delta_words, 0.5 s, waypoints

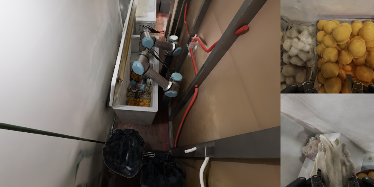R 52 1475 1273, 33 57 75, 29 70 -65, 43. L -41 1498 707, 16 98 -14, -8 -13 -99, 59. Camera 1851, 0 89 45, 100 0 0

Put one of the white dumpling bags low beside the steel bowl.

R right 41 down 13 near 67 tipnear 29 ccw 18 tipright 23 close 38 L right 0 tipaway 0 open 1
